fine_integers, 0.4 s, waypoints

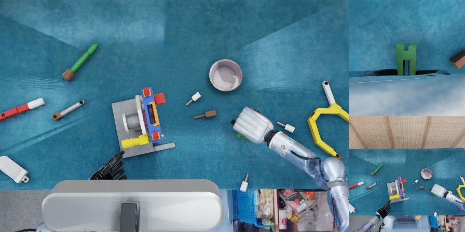R 387 -260 59, 1 2 -100, 43 90 2, 27, tips -16 94 115, -33 112 141, -35 76 91, -47 74 74, -61 70 60. L 286 129 112, 88 -42 19, 22 1 -98, 44, tips 11 91 124, 30 123 148, 31 83 91, 43 84 73, 56 79 58. Camera 235 -33 1152, 16 0 -99, 1 -100 0
38729,-25992,5901,6895,30628,332,2704,-1589,9357,11522,-3326,11212,14137,-3467,7625,9088,-4708,7416,7430,-6055,6952,6005,28570,12854,11190,-7690,13737,-15656,4403,1063,9099,12445,3034,12317,14829,3061,8342,9077,4294,8440,7256,5640,7886,5818

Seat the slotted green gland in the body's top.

40354,-12376,15659,1442,30928,1001,0,-1589,9356,11524,-3326,11209,14136,-3466,7625,9087,-4708,7417,7430,-6055,6952,6005,28578,12846,11193,-7688,13735,-15660,5062,1056,9114,12421,3034,12281,14820,3060,8342,9077,4294,8440,7255,5640,7886,5817
